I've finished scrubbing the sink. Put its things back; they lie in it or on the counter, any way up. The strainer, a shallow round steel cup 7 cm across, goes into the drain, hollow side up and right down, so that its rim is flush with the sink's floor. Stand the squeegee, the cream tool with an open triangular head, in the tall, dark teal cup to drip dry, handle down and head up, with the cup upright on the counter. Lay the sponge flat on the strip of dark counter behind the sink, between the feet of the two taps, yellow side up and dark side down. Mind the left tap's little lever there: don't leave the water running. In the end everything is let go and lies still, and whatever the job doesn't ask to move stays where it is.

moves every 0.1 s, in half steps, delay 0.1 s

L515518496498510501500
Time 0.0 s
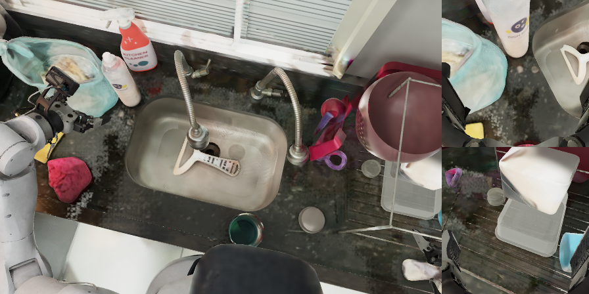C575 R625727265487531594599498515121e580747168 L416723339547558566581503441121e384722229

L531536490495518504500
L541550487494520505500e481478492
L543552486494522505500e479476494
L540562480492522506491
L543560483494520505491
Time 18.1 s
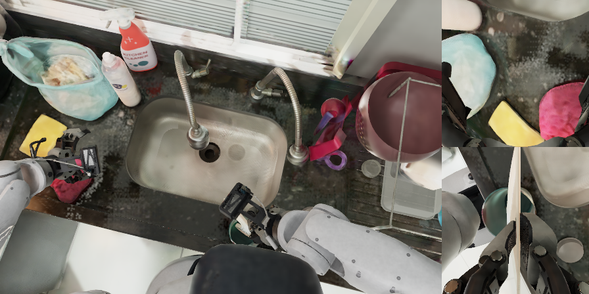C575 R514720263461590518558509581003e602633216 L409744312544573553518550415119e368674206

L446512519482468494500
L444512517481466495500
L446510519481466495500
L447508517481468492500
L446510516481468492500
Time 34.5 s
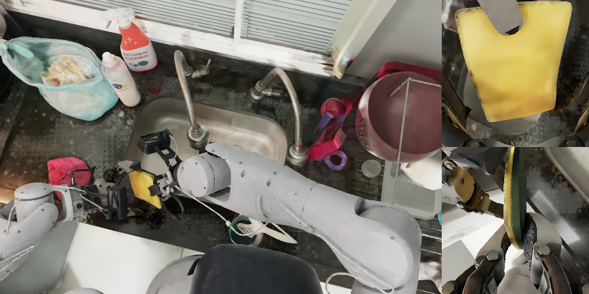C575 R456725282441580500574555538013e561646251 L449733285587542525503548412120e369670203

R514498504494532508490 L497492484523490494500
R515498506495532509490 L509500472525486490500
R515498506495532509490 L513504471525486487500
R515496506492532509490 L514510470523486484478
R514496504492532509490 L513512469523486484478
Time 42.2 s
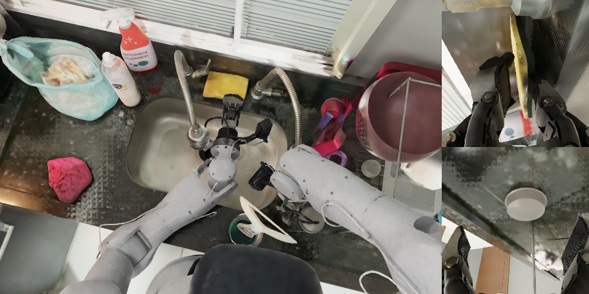C575 R550751273521596482559502581103e576639243 L507763358518518597496598482014e438743246

R529520482496480488500 L504498502
R513512487496488495500 L504498502
R511510491498490494500 L504498502
R514510491499490493500
R512510490498490494500
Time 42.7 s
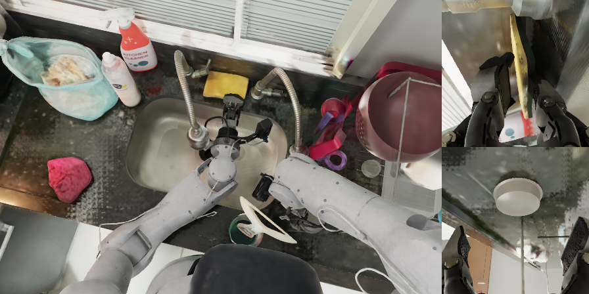C575 R555755270531594484547500588103e575640244 L507763359518518597496598482014e438743246

R512510493498492494500
R511510494499492496500
R509508492499492496500
R509508492496492495500
R508506494497494497500
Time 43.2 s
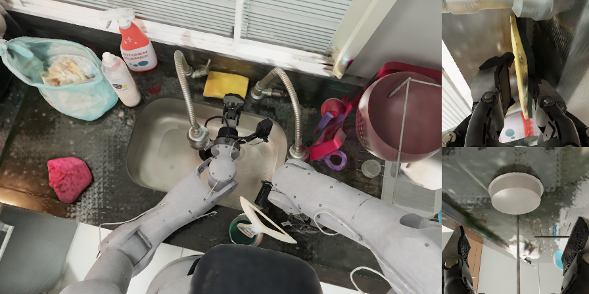C575 R558756269536592485541499591103e574640244 L507763359518518597496598482014e438743246

R505504496
hold
hold
hold
R505516496 L500496500500500500519
R508532494 L499490498498500501519
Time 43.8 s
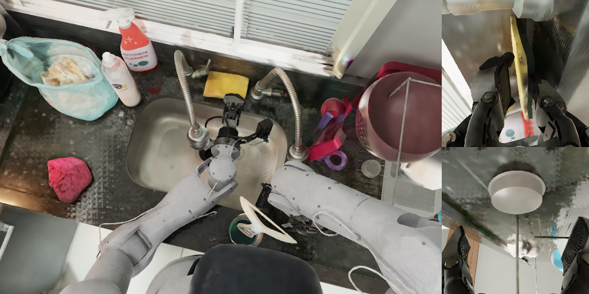C575 R559758269536592485540499592103e574641245 L507763359518518597496598482016e438743246

R514540489 L499484498500500500532
R514542489 L496480498500498500520
R512538490 L492488491500498500511
R511532491 L490494485
R509522495 L486504470
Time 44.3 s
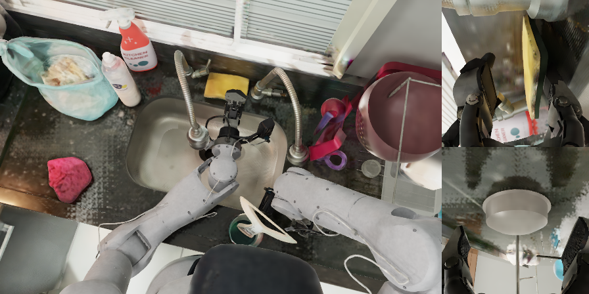C575 R562767267537592485540499592103e574645248 L507759356518518597496598482048e436743244

R507516496 L486506460
R503510497500500500460 L488496450
R502504499500500500460 L488482448
R500502500500500500460 L497496443489512493500
R500502500500500500460 L505518437481522487500
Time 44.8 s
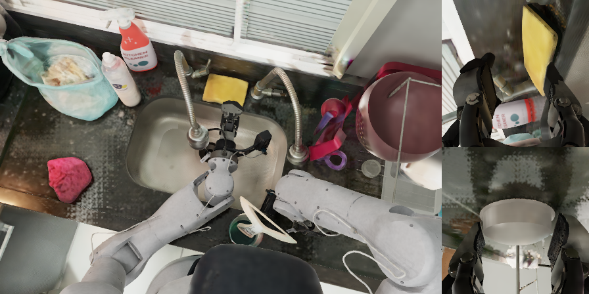C575 R563769266537592485540499592070e574646249 L507758343525522594498597477048e429745237

R500502500500500500460 L498532437476518483500
R500502500500500500460 L494536438474514480500
R500480500500500500460 L487532443474512477507
R500460500 L483532447473510476507
R495440507503500503490 L476528452474508475510
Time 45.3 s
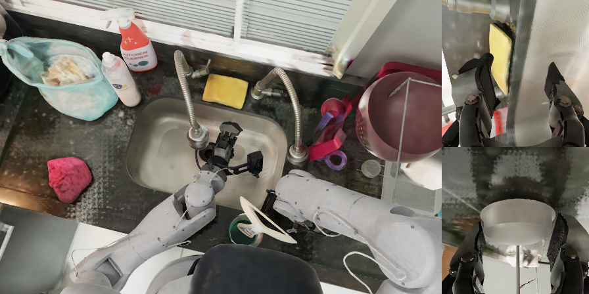C575 R563766266537592485540499592070e576644247 L506766330542535584511590457054e420745228

R490432510502500506490e531464465 L473526455474506475507
R484432518506500511490e538468461 L467520457474504475510
R475436526510502518490 L464516459476506473507
R467444532511502522490 L460508463477506472510
R463450537512502524490 L455502467477506472507
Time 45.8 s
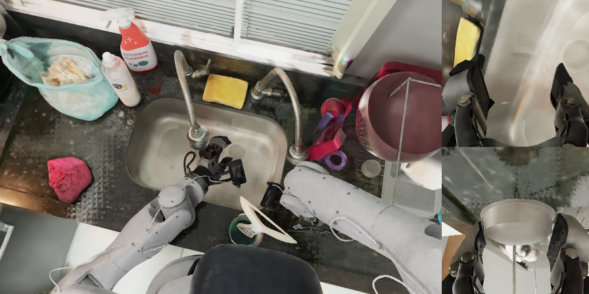C575 R559751270527596489540499592070e582637239 L500769319557540571528572437068e410743218

R456456541513500525490 L455494470479506471509
R453460544514500527490 L450490474480506472506e466480461
R449462542514500527490 L450486476479506474510e471480464
R448464540514498527490 L451482481477504472507
R445466537513496525490 L455478485477504472510
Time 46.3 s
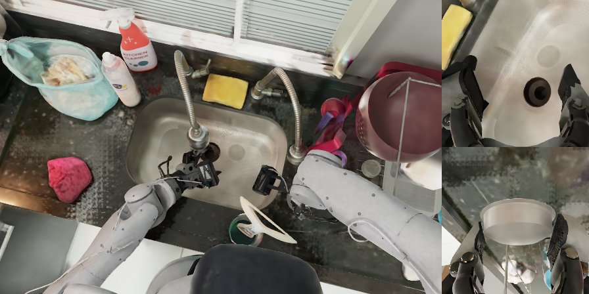C575 R547742280504600500539498592070e588636234 L490766312573535559540548422083e401738210

R445468537515496524490 L456478484479506474506
R444468535515496524490e525514495 L459476487477504475509
R443468531515494524490e526516497 L460478486473504476507
R440468531514494527490 L465472485473504476510
R442468530513494525490 L467468485472502479507
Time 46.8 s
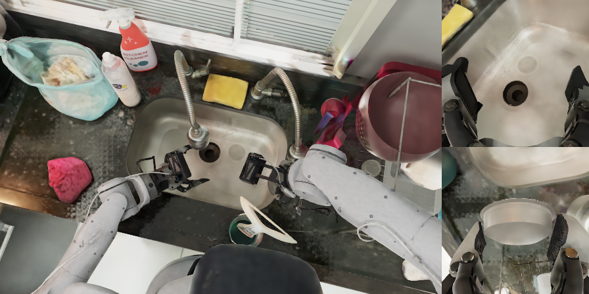C575 R531734289480597513535494593070e593638232 L482757307585526546544514411098e394733208

R442470530513496525490 L473464483472502479506
R440470528515496524490 L478458482472504479500e458464508
R442470527513494523490 L479456481472504479500e449456513
R441468525512494524490 L481458480472504482500
R439468524513494525490 L484458480471504480500
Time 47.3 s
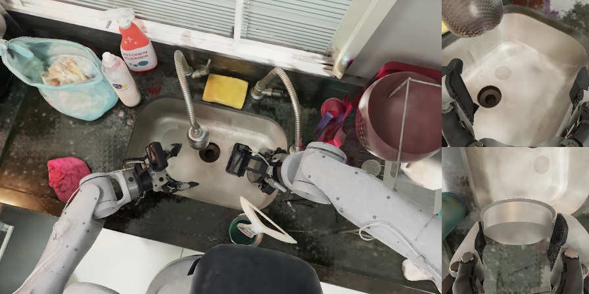C575 R518727295462590522533491594070e595640233 L477746302591519538541484410102e387727209

R440470521515494524490 L485458481471504480500
R437472515515494524490 L486462483471506480500
R434474507513494525490 L489464483469506481500e464454516
R433476497513494525490 L489470486469504481500e467454517
R434480489513494525490 L491474486469504484500
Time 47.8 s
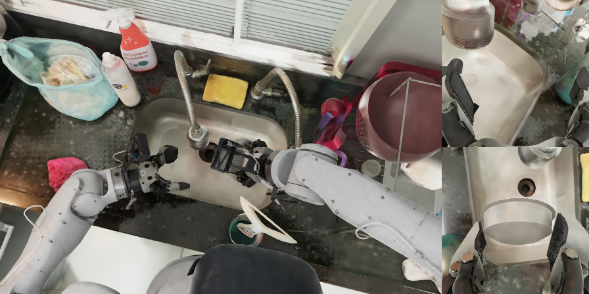C575 R502721299442575531531485594070e596644236 L475735299595508530530452417102e379718212

R434482479515492524490e513530513 L493478488468504482500
R434484476515492524490e510532515 L493478488468504482500
R444486476511494522490 L494482489468504482500
R457492479508496516490 L497484490468504482500
R467494485506496513490 L497486490468504482500
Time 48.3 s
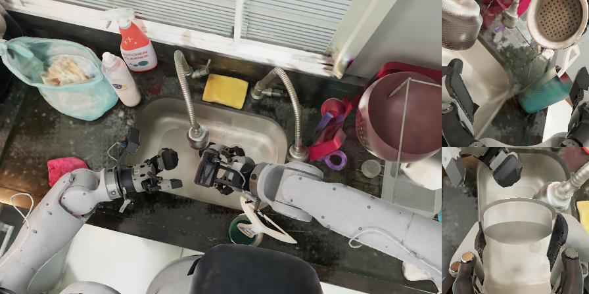C575 R487717295427558536530480593070e597649239 L474727296597498526516426435102e375710215

R474494487505496509490 L497486490466504484500
R484496493502498506490 L498488491466504484500
R488496492 L498488491468506482500e498496501
R495498497 L498488491468506482500e500500500
R496496498 L498482494468504482500
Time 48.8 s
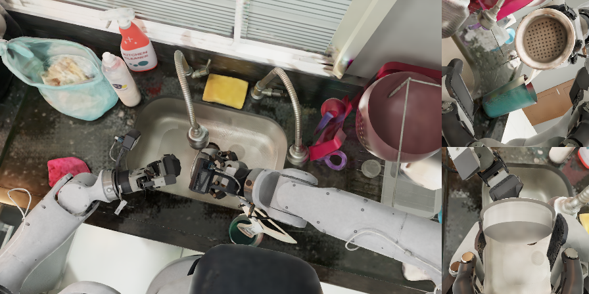C575 R484717293424554536529479593070e597651240 L473722295596488524498407462102e373706217

R496496498 L499492496481502490500
R496496498 L502494493482502491500
R497498500 L501490492480504488500
L501490492480506488500
L501492494480504491500
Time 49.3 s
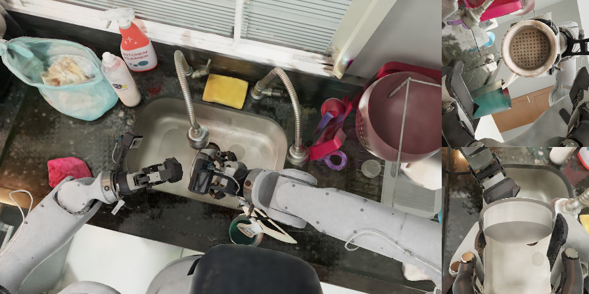C575 R484717293424554536529479593070e597651240 L473719294595482525487403479102e372705217

L501490494481504490500
L501490492480504488500
L502494493487502493500
L502498493
L500500497
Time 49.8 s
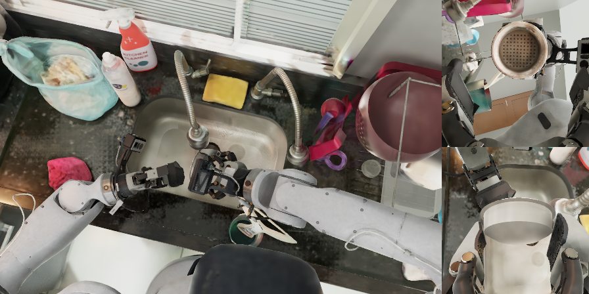C575 R484717293424554536529479593070e597651240 L473717293594479526480402490102e372705218

hold
hold
L516498500499502498500
L530496502499504498500
L542490504
L545486507
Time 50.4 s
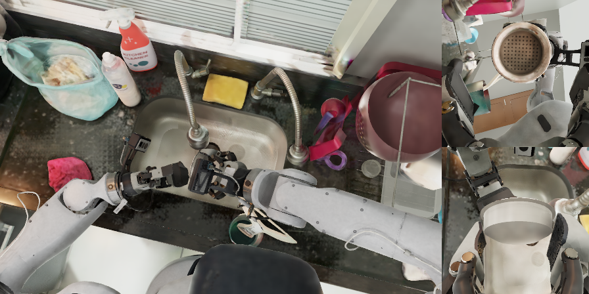C575 R484716293424554536529479593070e597651240 L479717294594479525480402492102e374708219

L538486505
L531488503
L523492502
L520494502
L511496501500500500460
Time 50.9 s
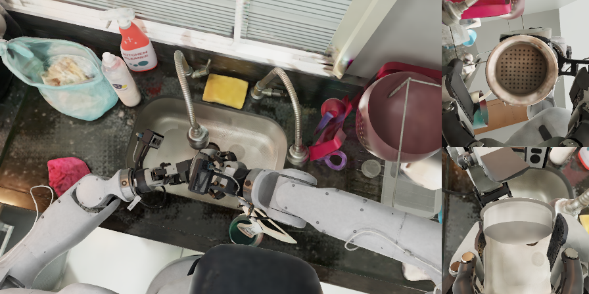C575 R484716293424554536529479593070e597651240 L485715296594478525480402491102e376712222

L504496499500502500460
L502498499500502500460
L502500499500500500460
R500500497500500500521 L502500499500500500460
R500500497500500500521 L502500499500500500460
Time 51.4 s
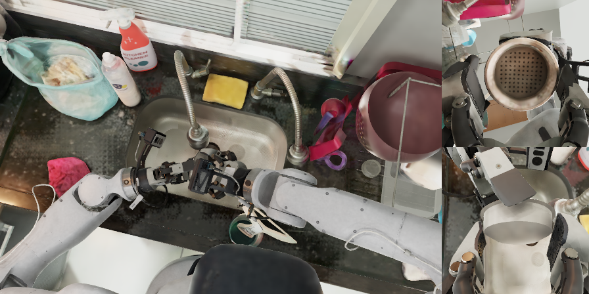C575 R484716293424554536529480593078e597651240 L485714296595478525480402491076e376712223

R500500497500500500518
hold
R516490495 L488520507501502507490
R530480489 L476538515502504512490
R538470487503500500500 L470554517505504519490e499496506
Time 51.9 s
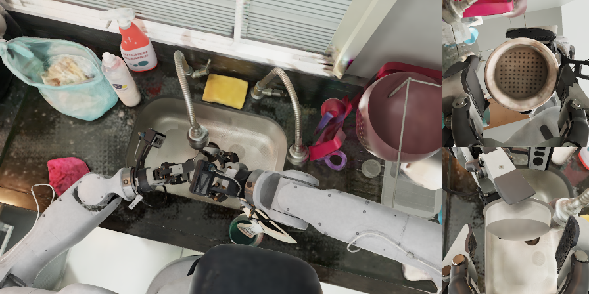C575 R487714291423554535529479594089e600650236 L483720296596484522486401491076e376712223

R541466484 L471560508508506522490
R543462483 L474564503512508524490
R541460484503500500500 L479568499516508526490
R523482494 L484568503519508526490
R508506504500502500500 L488568507520508525490
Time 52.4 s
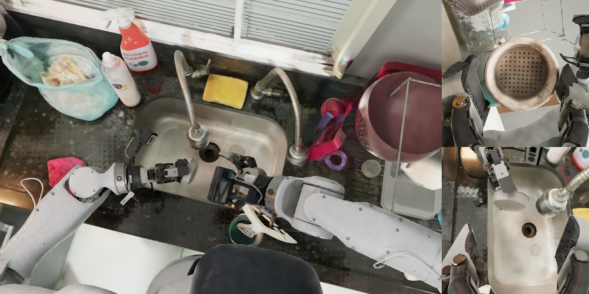C575 R494706288423553536528477593089e607649229 L478735296599502514505402480076e376712225

R501516502 L491566515520508525490e516526510
R500514503497502500500 L492566519520506525490e519530510
R500510503 L493562526520506525490
R501508502 L493562526520506525490
R501506502 L494560528522506524490
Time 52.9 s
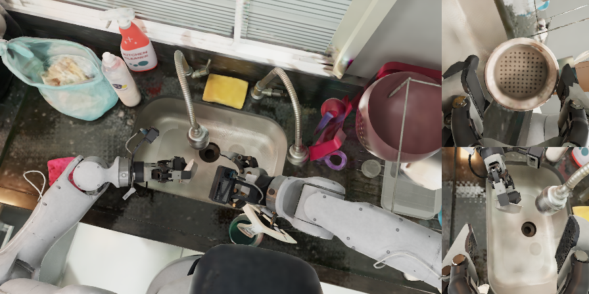C575 R494709288423553536529479593089e607649229 L476754301596525509527413459076e380717230

R501504502 L494560528520506525490
L496560529520506525490
L497560531520508525490e530532517
L497560531519508523490e532534518
L498556535519506523490
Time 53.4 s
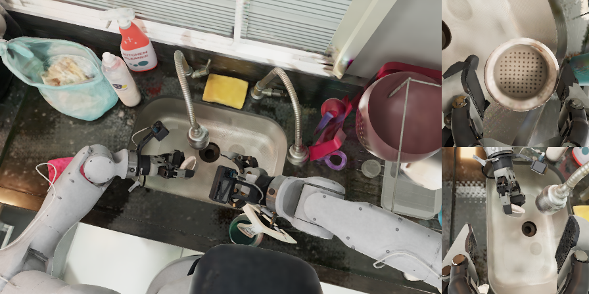C575 R494709289423553536529479593089e607649229 L475770308588546509542430442076e386722235

L497558534520508525490
L500558531520508525490
L502558532520508525490
L506556529521510526490
L509548526520512528490e532522518
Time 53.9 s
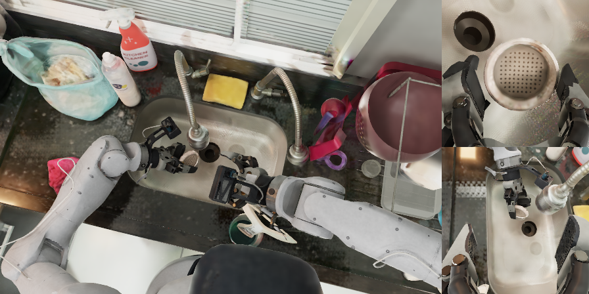C575 R494709289424553536529479593089e607649229 L474785314577563512550452428076e392726240

L512540524520512528490e533522515
L515534524521510526490
L515532521521510526490
L513516510513508513490
L515512509512508511490
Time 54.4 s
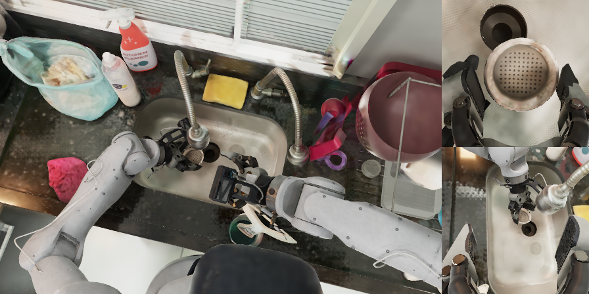C575 R494709289424553536529479593089e607649229 L477793319563576517551476417076e398730244

L507518512514508517490
L513516510513508516490
L509508508508504509490
L508506506508502506490
L505508506509504508490
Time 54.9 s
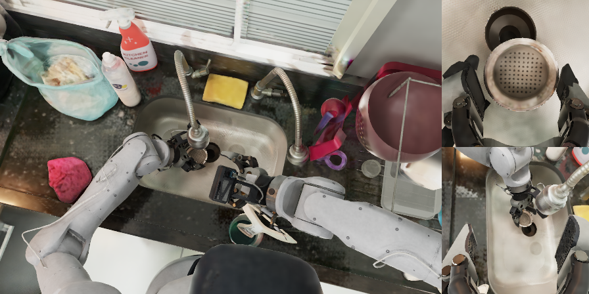C575 R494709289424553536529479593089e607649229 L478797321554581522549491413076e401731245

L508508504506506508490
L508508506506504508490e517510502
L506510508508504509490e516510500
L507510505506502508490
L503506503
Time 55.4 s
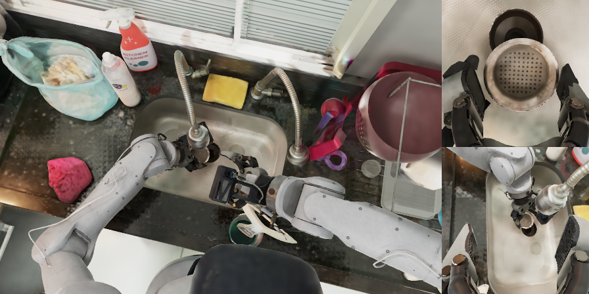C575 R494709289424553536529479593089e607649229 L480800322549584525546500411076e403732246

hold
hold
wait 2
L513506510
L528510518
L538510521497500500490
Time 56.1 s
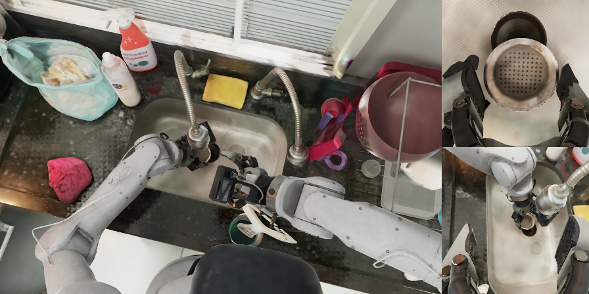C575 R494709289424553536529479593089e607649229 L482801324548584526546501411076e406733248

L534508519
L528508516
L518506509
L508504504
L501506502
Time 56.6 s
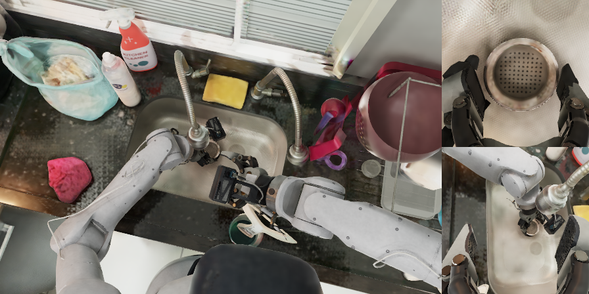C575 R494709289424553536529479593089e607649229 L488803328548584525546500411076e413734251

L502510499
L502514499
L502510499
L502510499
L502510499
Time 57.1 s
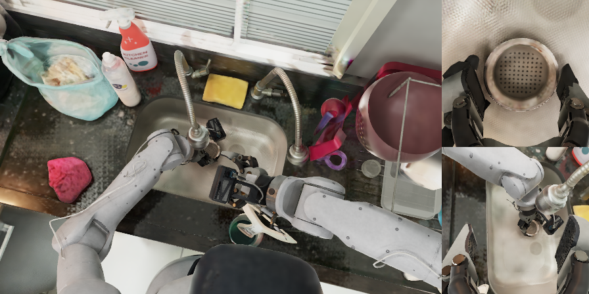C575 R494709289424553536529479593089e607649229 L488805328548584525546500411076e414735251

L502514499
L500512500
L502506499
hold
hold
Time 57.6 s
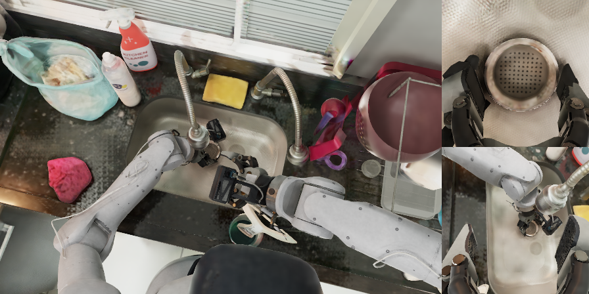C575 R494709289424553536529479593089e607649229 L488807328548584525546500411076e414735251

hold
hold
L500500500500502500516
L500500500500502500516
L498500501500500500514
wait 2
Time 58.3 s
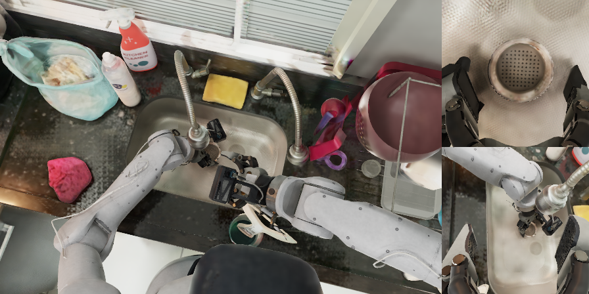C575 R494709289424553536529479593089e607649229 L488807328548584524545500411091e412734251

hold
L484488493
L470476486
L451462475
L441452468
L434448469
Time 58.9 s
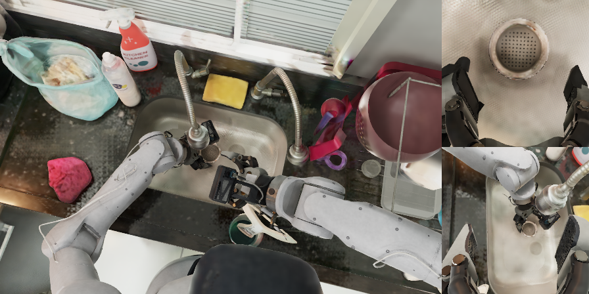C575 R494709289424553536529479593089e607649229 L480800323548584524545499411091e406733247

L435446468
L461468480e466490471
L487490493e495504484
L502500496
hold
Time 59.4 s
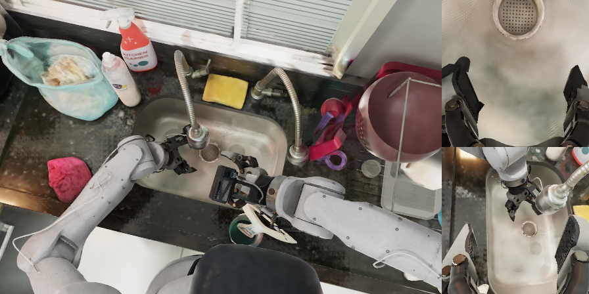C575 R494709289424553536529479593089e607649229 L471793319548584524546500411091e397730242

hold
hold
hold
hold
hold
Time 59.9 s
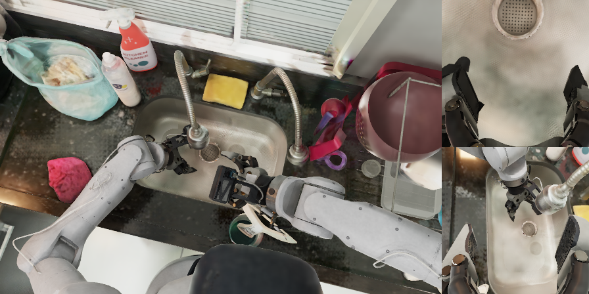C575 R494709289424553536529479593089e607649229 L471793319548584524546500411091e397730242

hold
hold
hold
hold
hold
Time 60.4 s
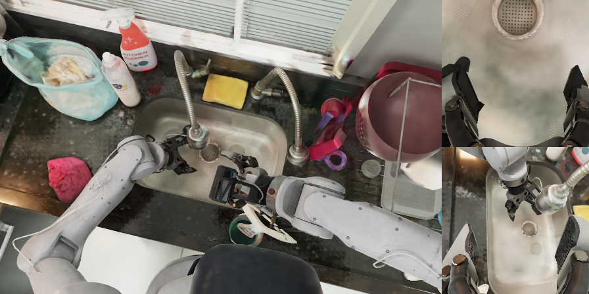C575 R494709289424553536529479593089e607649229 L471793319548584524546500411091e397730242

hold
hold
hold
hold
hold
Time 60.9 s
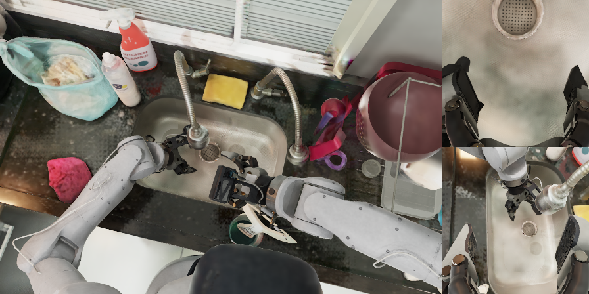C575 R494709289424553536529479593089e607649229 L471793319548584524545500411091e397730242

done
